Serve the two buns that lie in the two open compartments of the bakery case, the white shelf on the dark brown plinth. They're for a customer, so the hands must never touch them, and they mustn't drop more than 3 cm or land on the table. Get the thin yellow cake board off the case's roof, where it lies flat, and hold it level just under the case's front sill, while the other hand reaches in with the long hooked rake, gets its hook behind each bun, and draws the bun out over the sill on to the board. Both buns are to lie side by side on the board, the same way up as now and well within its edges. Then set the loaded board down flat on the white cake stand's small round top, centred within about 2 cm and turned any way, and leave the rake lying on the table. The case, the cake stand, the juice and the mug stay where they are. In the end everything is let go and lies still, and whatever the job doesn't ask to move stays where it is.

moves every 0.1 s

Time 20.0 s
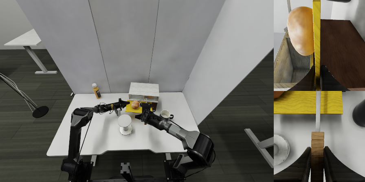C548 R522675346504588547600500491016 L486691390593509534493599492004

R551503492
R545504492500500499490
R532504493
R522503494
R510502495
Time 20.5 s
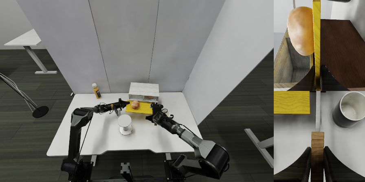C548 R537675345506588548600499490016 L486691390593509534493599492004

R504502496
R500502496
R500502496
R500502496
R500503496
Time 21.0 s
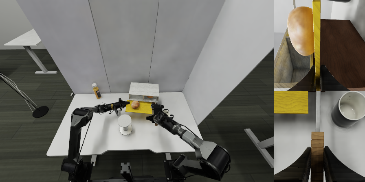C548 R538675345505588548600499491016 L486691390593509534493599492004

R500502497
hold
hold
hold
hold
R500500504 L501500500
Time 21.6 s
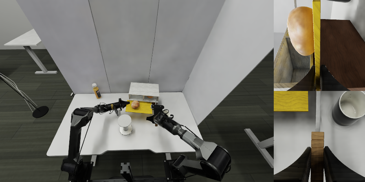C548 R538675344505588547600500491016 L486691390593509534493599492004

R501500508501500500490 L502501500499500499497
R502500518 L505501500499500498497
R502500528502499500490 L509501501498501497497
R502496537 L513501501498502497497
R501493542 L515502502498502497497
